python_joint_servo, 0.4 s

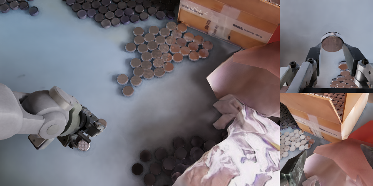R joints -39 -7 1 119 100 -23 12, 541 -321 294, 78 25 -57, 28 -96 -3, 88. L joints 121 43 -56 -125 71 -22 19, 372 166 70, 25 -24 -94, 67 75 -1, 33. Camera 102 13 977, 39 5 -92, 13 -99 0
right.servo_j([-0.688, -0.114, 0.025, 2.077, 1.748, -0.405, 0.210])
right.gripper.move(0.088)
left.servo_j([2.116, 0.753, -0.984, -2.181, 1.243, -0.392, 0.327])
left.gripper.move(0.033)

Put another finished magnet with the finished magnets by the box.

left.servo_j([2.216, 1.034, -1.099, -1.815, 1.506, -0.429, -0.132])
left.gripper.move(0.027)
